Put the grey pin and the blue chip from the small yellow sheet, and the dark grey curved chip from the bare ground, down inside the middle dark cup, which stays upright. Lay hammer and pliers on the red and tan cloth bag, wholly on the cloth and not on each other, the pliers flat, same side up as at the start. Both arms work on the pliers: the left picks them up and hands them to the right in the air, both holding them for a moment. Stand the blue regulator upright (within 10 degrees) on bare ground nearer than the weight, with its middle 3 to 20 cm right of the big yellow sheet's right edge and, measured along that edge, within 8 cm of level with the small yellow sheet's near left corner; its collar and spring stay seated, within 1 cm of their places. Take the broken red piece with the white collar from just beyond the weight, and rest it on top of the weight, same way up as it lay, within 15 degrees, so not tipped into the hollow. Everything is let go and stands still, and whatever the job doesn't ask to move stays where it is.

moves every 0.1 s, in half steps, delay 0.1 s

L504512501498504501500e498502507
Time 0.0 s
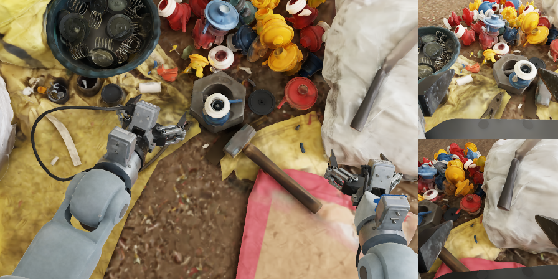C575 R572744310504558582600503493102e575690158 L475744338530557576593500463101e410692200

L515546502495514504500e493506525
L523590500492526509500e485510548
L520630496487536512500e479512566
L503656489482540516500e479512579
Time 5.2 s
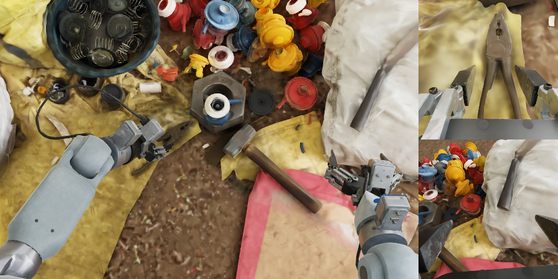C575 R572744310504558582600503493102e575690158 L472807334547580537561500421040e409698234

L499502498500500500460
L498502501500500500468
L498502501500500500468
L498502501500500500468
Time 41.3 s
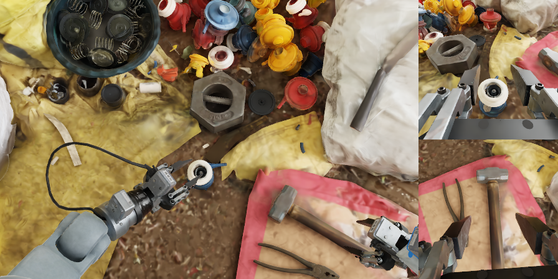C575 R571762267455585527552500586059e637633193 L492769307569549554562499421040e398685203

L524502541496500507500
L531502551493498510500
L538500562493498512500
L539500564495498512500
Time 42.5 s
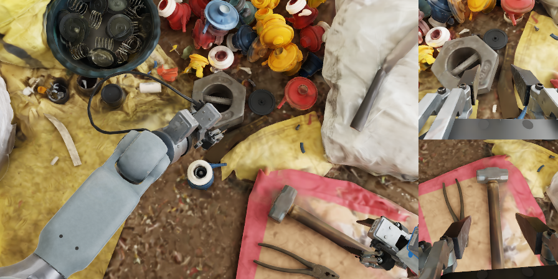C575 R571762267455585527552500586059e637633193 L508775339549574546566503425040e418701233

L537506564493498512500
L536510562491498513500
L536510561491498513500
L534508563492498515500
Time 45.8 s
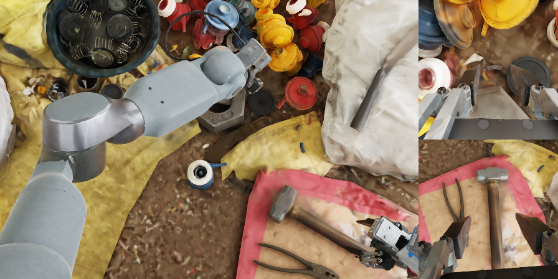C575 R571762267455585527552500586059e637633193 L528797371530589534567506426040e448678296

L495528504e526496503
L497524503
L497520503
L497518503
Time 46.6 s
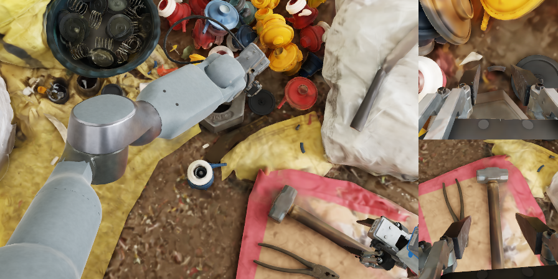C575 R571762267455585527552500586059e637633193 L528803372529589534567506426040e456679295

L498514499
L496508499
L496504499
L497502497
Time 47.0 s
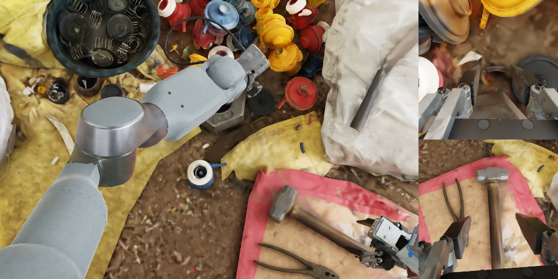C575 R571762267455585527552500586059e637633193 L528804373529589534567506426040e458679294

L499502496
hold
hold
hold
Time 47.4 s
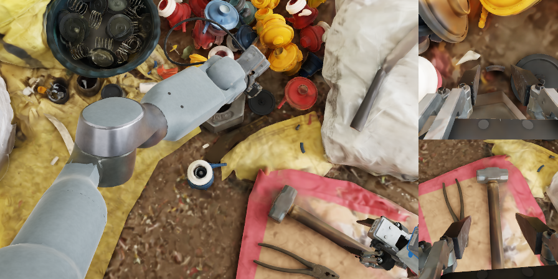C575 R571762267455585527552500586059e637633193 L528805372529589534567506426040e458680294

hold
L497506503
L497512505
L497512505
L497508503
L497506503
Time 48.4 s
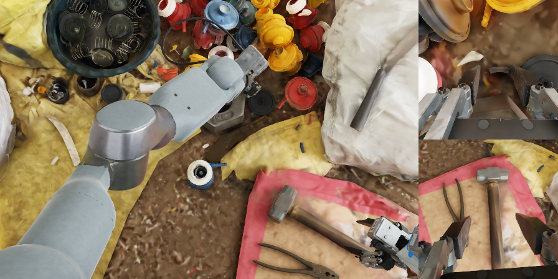C575 R571762267455585527552500586059e637633193 L528807374529589534568506427040e462680293

hold
hold
hold
hold
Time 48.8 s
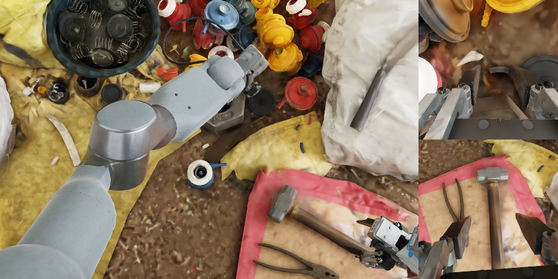C575 R571762267455585527552500586059e637633193 L528807374529589534568506426040e463680293

L500500500500500500460
L500500500500500500460
L500500500500500500472
L500500500500500500475
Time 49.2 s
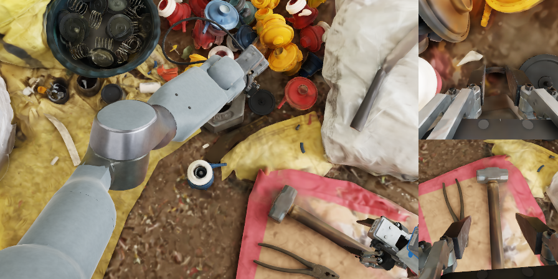C575 R571762267455585527552500586059e637633193 L528807374529589534567506426026e461680293

L500500500500500500475
L500500500500500500475
L500490500
L500480500
L504458501
L511442501
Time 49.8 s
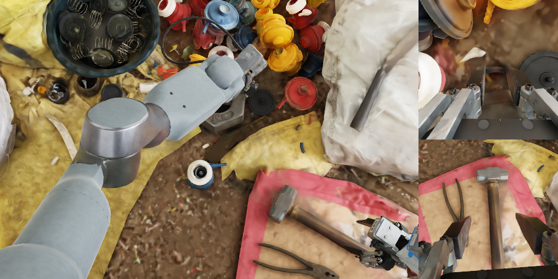C575 R571762267455585527552500586059e637633193 L526803373527590534568507427026e455678295

L514432498
L513430494
L510430491
L506430490
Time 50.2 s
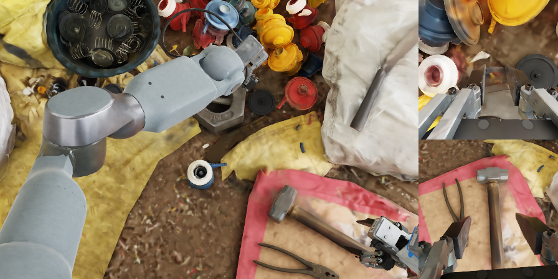C575 R571762267455585527552500586059e637633193 L525790372527590534568507427026e442675298

L504432486
L502432487
L502434487e454462519
L501436489e458456522
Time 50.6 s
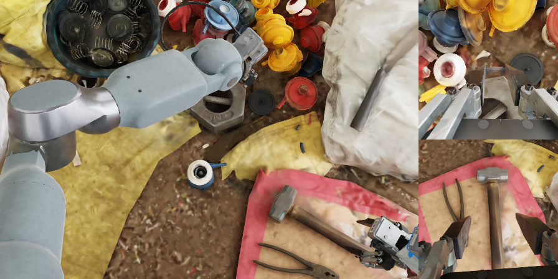C575 R571762267455585527552500586059e637633193 L524780370528590533568506427026e434672300

L498448494
L500464494
L503482495
L504490499e496484509
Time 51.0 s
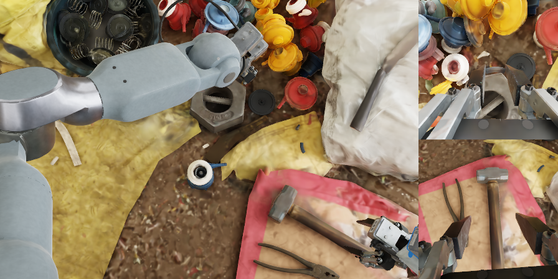C575 R571762267455585527552500586059e637633193 L523773369529590534567506426026e429667302

L502494501e498484509
L501494504
L501496502
hold
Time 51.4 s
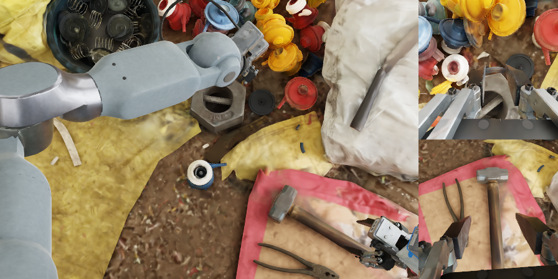C575 R571762267455585527552500586059e637633193 L523772369529590534567506426026e428666302

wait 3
L487508498499496496490e488504493
L452530491497488490490e457518475
L396560478496476485490e416530447
L338580465495464481490e381534419
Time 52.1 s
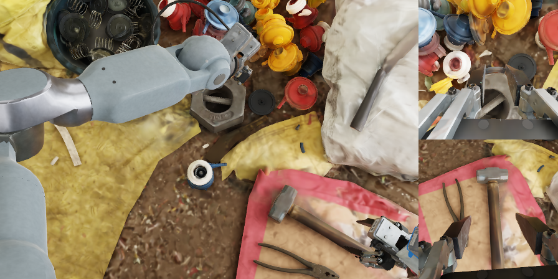C575 R571762267455585527552500586059e637633193 L514777369532587537574501433026e419667296

L288580456498458480490e360522396
L251562452505454482490e352500382
L228534450511456488490e355472377
L233500451515462496490e372448385
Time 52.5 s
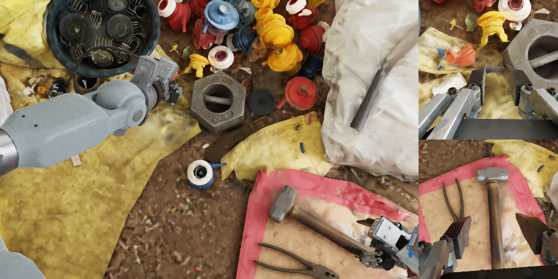C575 R571762267455585527552500586059e637633193 L465788362529581551591493459026e393667277

L253470458519468501490e393430401
L295450465519476503490e418424423
L351450474516486504490e444432447
L416466482509494502490e469456471
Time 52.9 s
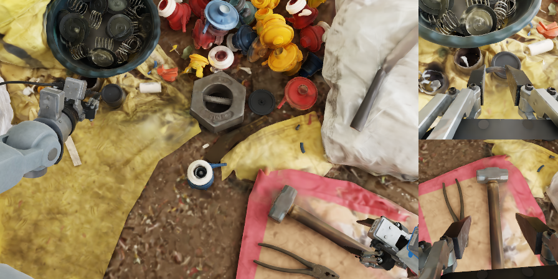C575 R571762267455585527552500586059e637633193 L421779357517573566597500476026e375655261

L473486491e488484489
L501498496
L506500498
L504502499
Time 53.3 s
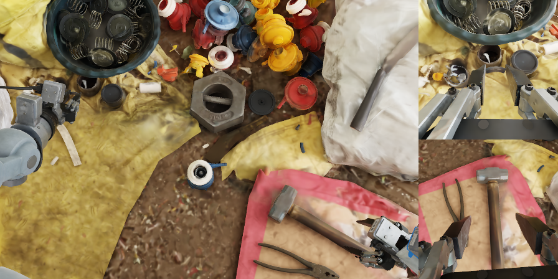C575 R571762267455585527552500586059e637633193 L417777356517572567597499476026e372652258

hold
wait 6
L498510509
L499518517
L497532534
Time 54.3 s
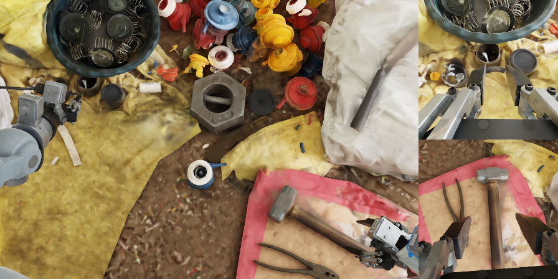C575 R571762267455585527552500586059e637633193 L418780357517572567597499476026e374654259

L495540547
L493540548
L490534544
L494528537
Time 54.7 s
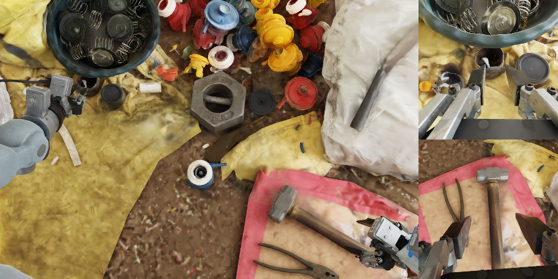C575 R571762267455585527552500586059e637633193 L418788365518572567597499476026e380663262

L497526534
L498514521
L497512518
L499514517
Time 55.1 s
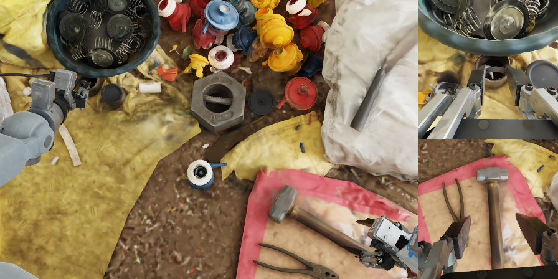C575 R571762267455585527552500586059e637633193 L418791369517572567597499476026e383667264

L503516518
L499508511
L498508507
L500510506
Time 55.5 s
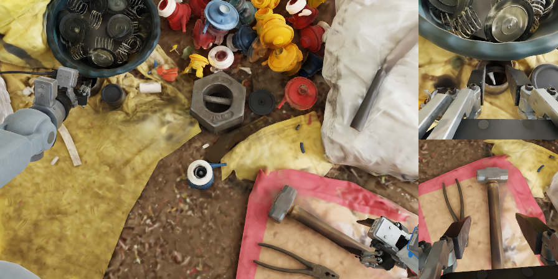C575 R571762267455585527552500586059e637633193 L419794371517572567597499476026e386670265

L502512506
L500512506
L497512505
L499510504
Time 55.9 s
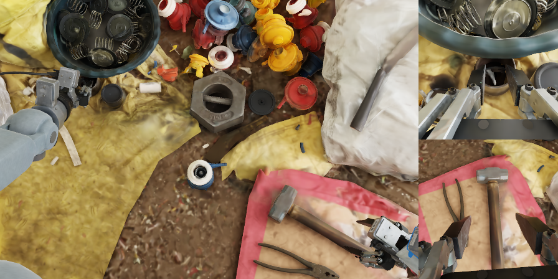C575 R571762267455585527552500586059e637633193 L419797372517572567597499476026e388671266

L497504503500500500514
L499500502500500500507
L499498502501500502505
hold
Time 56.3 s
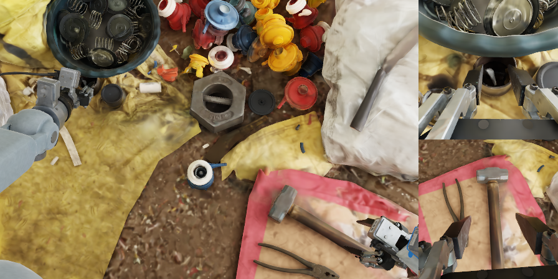C575 R571762267455585527552500586059e637633193 L419797372517572567597499476032e389672266

hold
hold
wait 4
L498488492
L496478485
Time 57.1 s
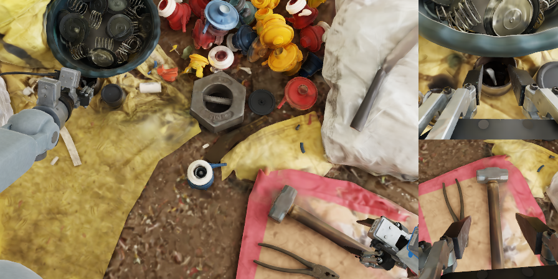C575 R571762267455585527552500586059e637633193 L419796372517572567597500476032e387670266

L493466469
L494456458
L496444457
L501440460
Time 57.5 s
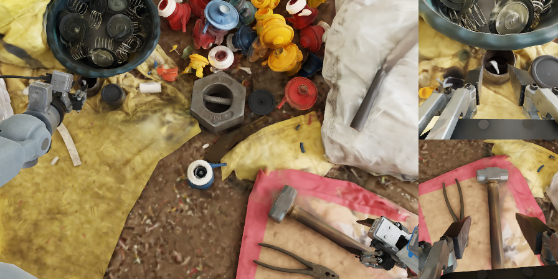C575 R571762267455585527552500586059e637633193 L415786364516573567597501477032e378661262

L505436465501502498492
L505434467501500498492
L502434470499500498494
L504436472
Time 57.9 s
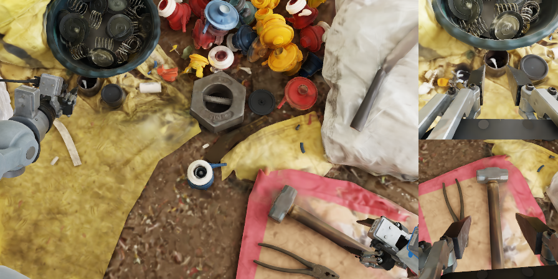C575 R571762267455585527552500586059e637633193 L415775359516572567597500477025e372651259

L502450479
L505466482
L506484490
L503494497
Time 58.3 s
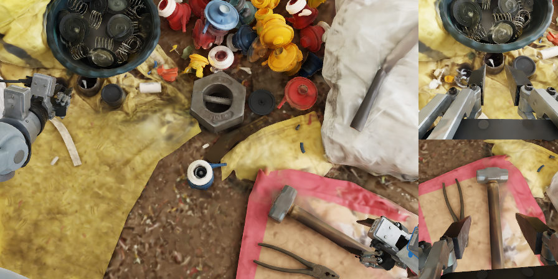C575 R571762267455585527552500586059e637633193 L415767355516573567597500476025e369643257

hold
hold
hold
L508504500499498498500e502506501
L537518500500494492500e510526507
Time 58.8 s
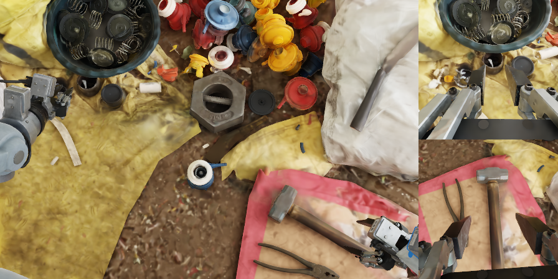C575 R571762267455585527552500586059e637633193 L415768355516573567597500477025e370645258

L584538497498490486500e525556514
L630554490495486481500e540582524
L669560487493482477500e557596534
L704558480491482476500e577606543
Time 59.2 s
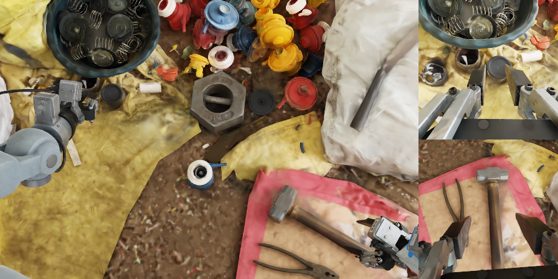C575 R571762267455585527552500586059e637633193 L437777354517572567598487488025e377657262

L736550466487486475500e595606550
L753536455483488478500e611598556
L762518442482492480500e627588560
L764498427481498483500e636572561
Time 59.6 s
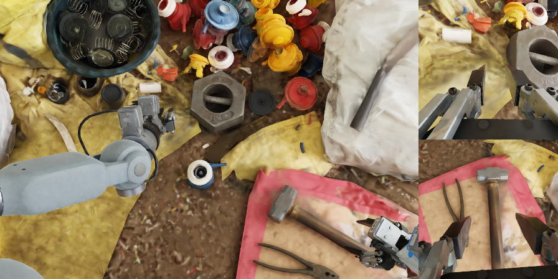C575 R571762267455585527552500586059e637633193 L493786342523578558595470503025e402678273

L749480417482502487500e639554558
L723466414483506490500e635536551
L689462413486508496500e625522544
L649462424489508499500e607512534
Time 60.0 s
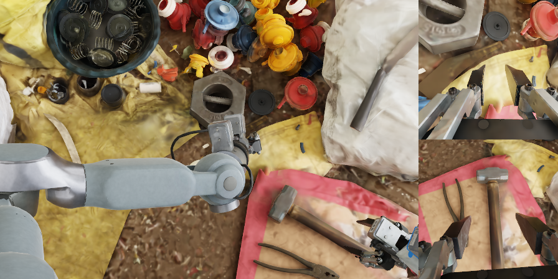C575 R571762267455585527552500586059e637633193 L532780326529582549594465504025e423686281

L607468438494508500500e579504523
L559480467e546500514
L521494488e519498507
hold
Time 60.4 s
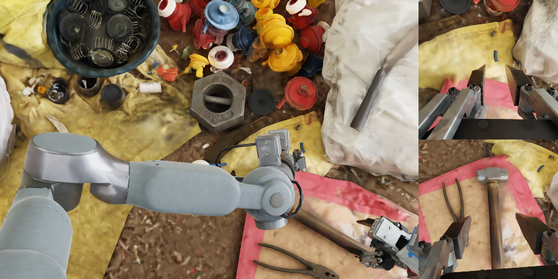C575 R571762267455585527552500586059e637633193 L547776317531584545593465502025e436687285

hold
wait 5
L507508502
L510516506
L515532510
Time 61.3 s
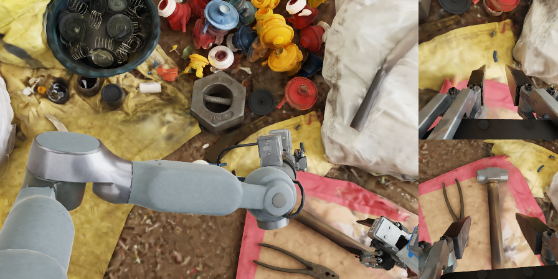C575 R571762267455585527552500586059e637633193 L548777318531584546593465502025e439688285

L518546512
L520554513
L521558515
L519558517
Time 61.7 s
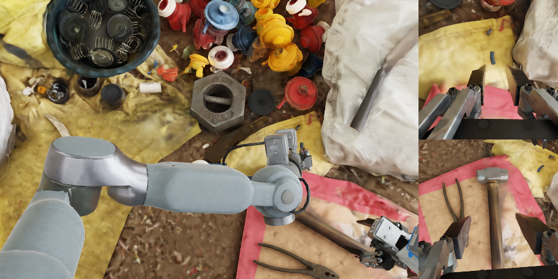C575 R571762267455585527552500586059e637633193 L554788321531583545593464502025e446690283

L513552517
L506538513
L505532509
L508528506
